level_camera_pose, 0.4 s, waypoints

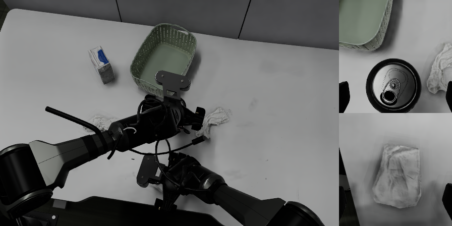R -5 902 141, -21 98 5, 29 2 96, 97. L 17 794 314, 13 87 48, 96 1 -28, 98. Camera 943, 0 93 36, 100 0 0
R499726285479598505529502596097 L504699328513587548596501472098

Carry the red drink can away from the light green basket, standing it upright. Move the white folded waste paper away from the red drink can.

R498730286477597506530501595079 L504705330513587548596500472085
